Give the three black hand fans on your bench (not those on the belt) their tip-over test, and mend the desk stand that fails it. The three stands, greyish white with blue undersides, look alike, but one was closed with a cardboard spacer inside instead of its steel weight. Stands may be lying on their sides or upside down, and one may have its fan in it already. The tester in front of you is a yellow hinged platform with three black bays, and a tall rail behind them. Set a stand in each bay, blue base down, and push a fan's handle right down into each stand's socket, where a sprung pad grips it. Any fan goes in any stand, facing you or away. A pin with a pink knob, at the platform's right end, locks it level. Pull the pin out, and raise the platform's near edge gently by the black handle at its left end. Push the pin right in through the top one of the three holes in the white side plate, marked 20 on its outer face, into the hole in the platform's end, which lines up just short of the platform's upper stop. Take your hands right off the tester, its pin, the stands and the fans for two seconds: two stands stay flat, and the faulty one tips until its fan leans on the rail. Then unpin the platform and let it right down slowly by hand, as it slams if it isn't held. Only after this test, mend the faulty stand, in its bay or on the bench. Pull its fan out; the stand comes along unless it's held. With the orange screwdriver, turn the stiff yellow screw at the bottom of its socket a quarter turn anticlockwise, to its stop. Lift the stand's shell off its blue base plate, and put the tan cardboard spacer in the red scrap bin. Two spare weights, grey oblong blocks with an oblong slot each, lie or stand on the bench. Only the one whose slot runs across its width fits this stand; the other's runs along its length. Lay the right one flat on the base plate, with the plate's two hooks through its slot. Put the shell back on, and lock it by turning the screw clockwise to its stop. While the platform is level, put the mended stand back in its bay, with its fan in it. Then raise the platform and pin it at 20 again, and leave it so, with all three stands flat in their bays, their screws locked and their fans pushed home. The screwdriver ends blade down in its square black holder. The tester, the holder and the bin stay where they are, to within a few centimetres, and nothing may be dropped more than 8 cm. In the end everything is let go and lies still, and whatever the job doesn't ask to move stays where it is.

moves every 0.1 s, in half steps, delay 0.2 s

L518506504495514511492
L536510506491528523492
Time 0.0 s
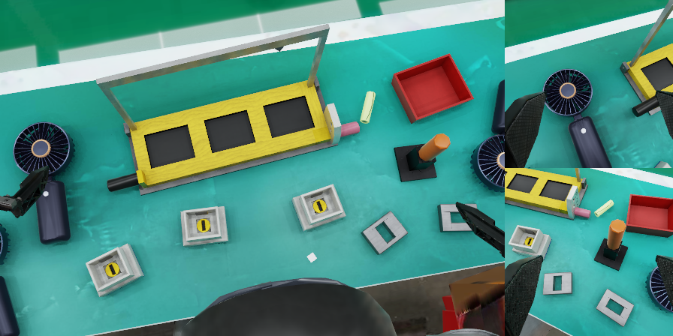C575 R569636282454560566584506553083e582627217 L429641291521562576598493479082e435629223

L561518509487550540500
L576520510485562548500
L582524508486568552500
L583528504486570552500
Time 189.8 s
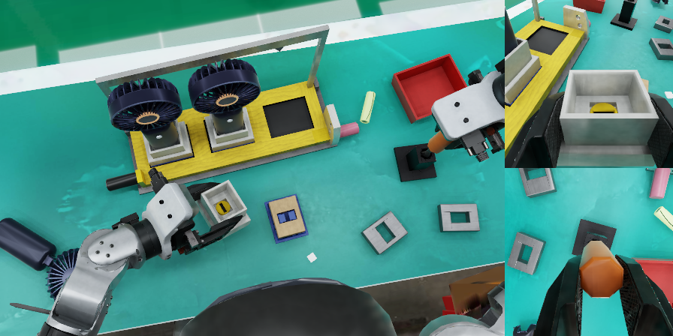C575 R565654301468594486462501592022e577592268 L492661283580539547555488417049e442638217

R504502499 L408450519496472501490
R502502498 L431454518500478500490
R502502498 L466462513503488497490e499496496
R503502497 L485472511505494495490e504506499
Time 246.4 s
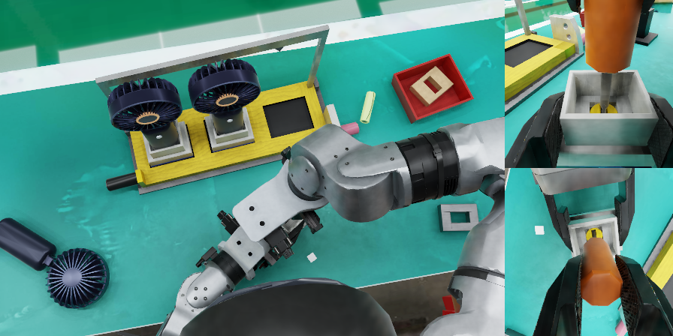C575 R513659279485599491443499582022e560603281 L516673282570518569570502429049e466650211

R507502504
R505502503
R505502503498496498490 L500502500498502500490
R506502501498488498490 L500502500498506500490
R506494501500488498490 L500502500498506500490
R506486501500494498490
R504468501
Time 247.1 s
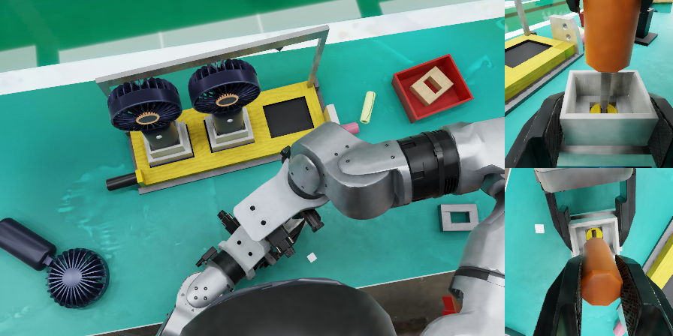C575 R513659279486599490440499580022e560602281 L517673282571518569569502428049e466650211

R503456503
R498446500
R497446495
R530454513496516501490
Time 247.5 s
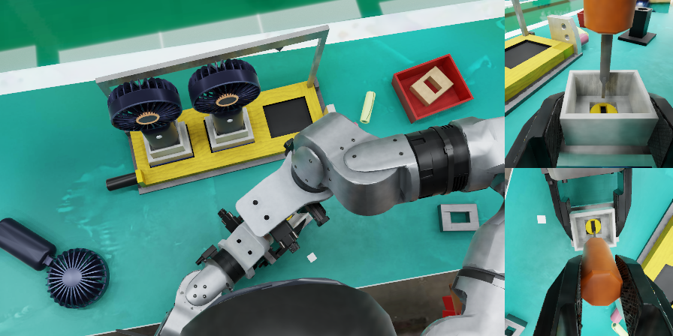C575 R515654280487599491440499580022e562598280 L517673282571518568569501427049e465650212

R561462530491534502490
R596476548493548503490
R609486555495548503490
R619494555498546502490
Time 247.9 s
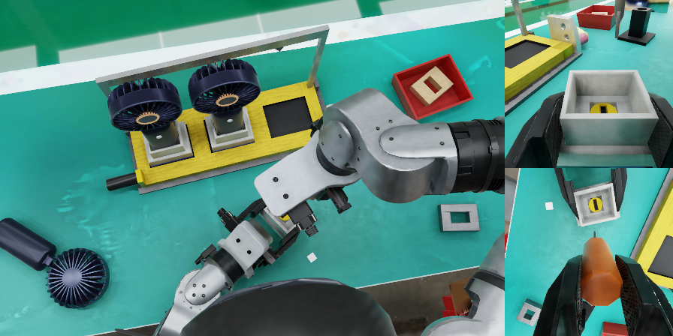C575 R522647284486599491453501588022e568594275 L517673282572518567568501427049e465650212

R623498558502544498490
R629500555504546499490
R630500553506546499490
R613498545506544501490
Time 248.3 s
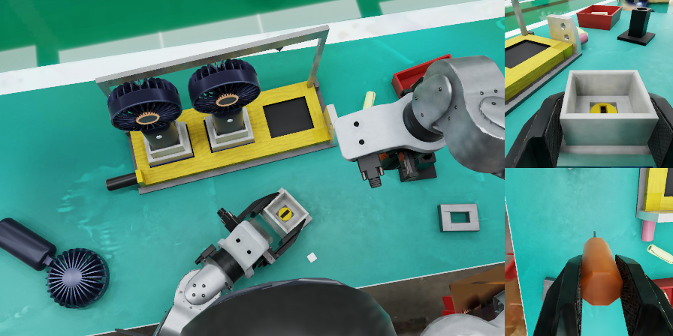C575 R544646293484598494483503599022e580592264 L516673282572518567568501427049e465650212

R596496537506542501490
R557506521503528503490
R525516509502514502490
R502518502
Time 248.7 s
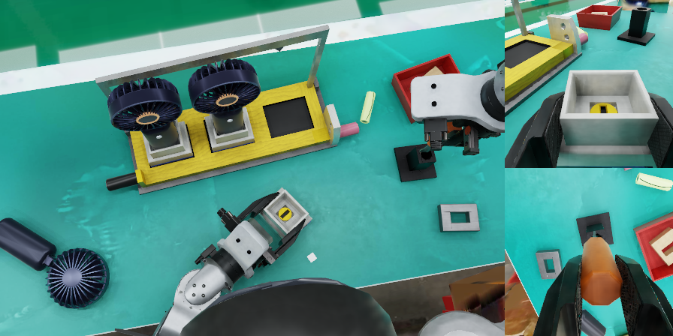C575 R563646300484599502510500600022e583591258 L516673282572518567568501427049e465650212

R500514502
R498510500
R498510500
R498506500
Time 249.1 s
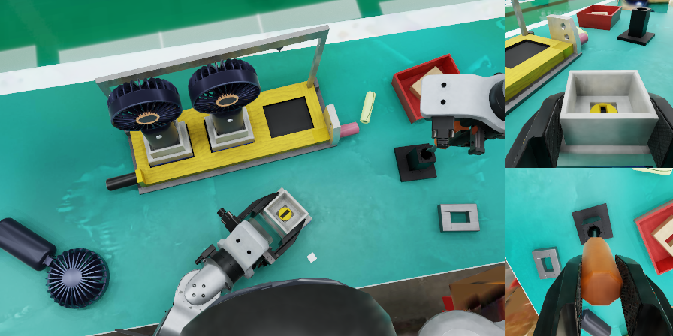C575 R565648301483599503513500599022e584592257 L516673282572518567568501427049e465650212

R498504500
hold
hold
hold
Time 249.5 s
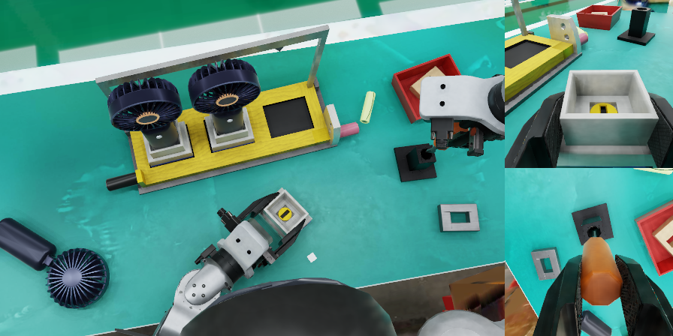C575 R565649301483599503513500599022e584592257 L516673282572518567568501427049e465650212

hold
hold
hold
R498508500 L502502498500522500490
R498518500 L505502495500544500490
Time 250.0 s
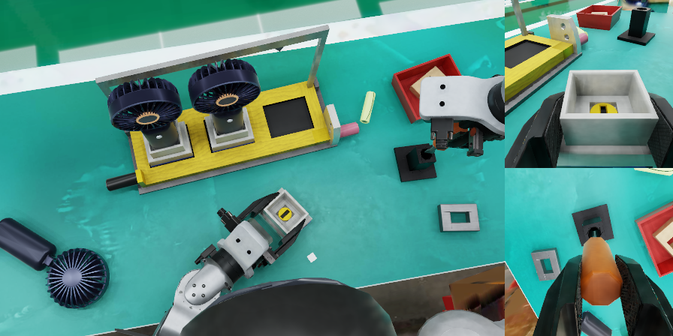C575 R565649301483598502513500599022e584592257 L516673282572518567568501427049e465650213

R498514500 L506504493498558500490
R498506500 L505506489495558497490
R500506500 L505504489495538497490
R500512500 L502504490497518497490
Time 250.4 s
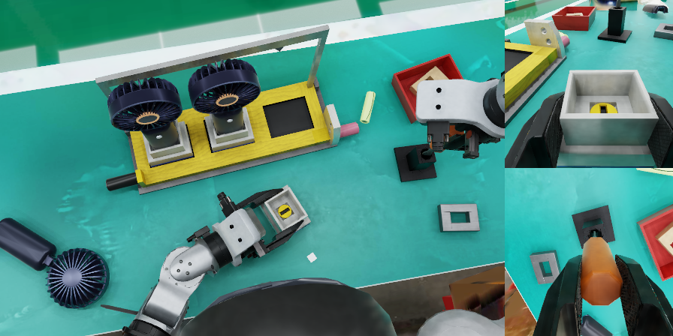C575 R565652301483598502513500599022e584593258 L517673283586518548548502413049e461650220

R500516500 L500502492
R500516498 L501502494
R502510498 L501502496
L501502496
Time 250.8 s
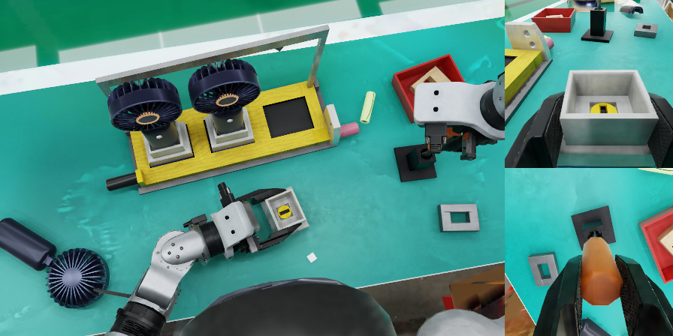C575 R565654301483598502513500599022e584593258 L517673282591517538539500408049e459650224

L501502496
L501502496
L501502496
L501502496
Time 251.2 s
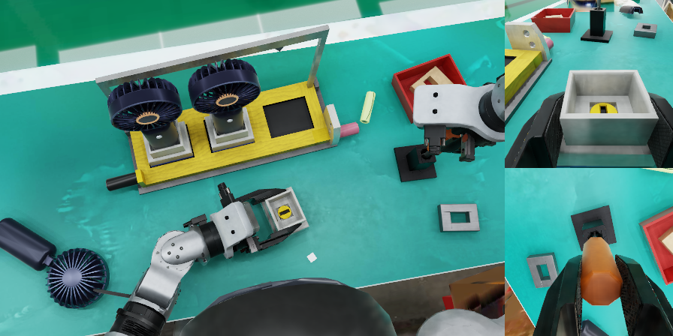C575 R565654301483598502513500599022e584593258 L517673282591517538538500408049e459650224

L501502496
hold
hold
R500510500 L500502500500500500526
R500520502 L500502500500500500526
